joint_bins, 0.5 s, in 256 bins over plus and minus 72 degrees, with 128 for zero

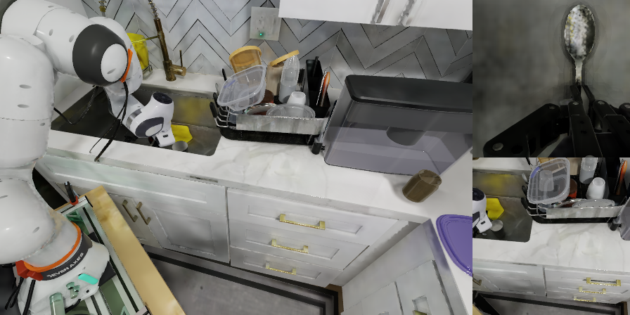R joints 7 34 25 -132 18 161 61, 380 320 19, -23 29 -93, 78 63 0, 7. Camera 176 -466 782, 46 50 -73, 74 -67 0

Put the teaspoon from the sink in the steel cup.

129 128 127 128 129 127 128 1
